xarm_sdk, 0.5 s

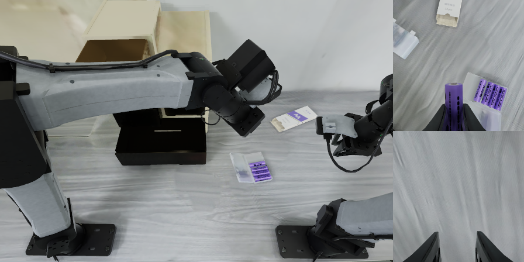R 216 -387 98, 12 12 -99, 97 -20 10, 31. L 245 -134 177, 33 -50 -80, -82 -57 1, 14. Camera -85 -8 573, 60 1 -80, 1 -100 -1
right.set_servo_cartesian([216.0, -386.7, 97.8, 174.5, -8.2, 79.0])
right.set_gripper_position(271)
left.set_servo_cartesian([244.6, -134.3, 176.5, 179.0, -37.0, -54.9])
left.set_gripper_position(118)

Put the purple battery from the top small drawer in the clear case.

right.set_servo_cartesian([221.8, -390.8, 104.2, 172.7, -7.5, 79.2])
right.set_gripper_position(281)
left.set_servo_cartesian([235.3, -178.8, 118.0, 180.3, -34.9, -68.5])
left.set_gripper_position(79)
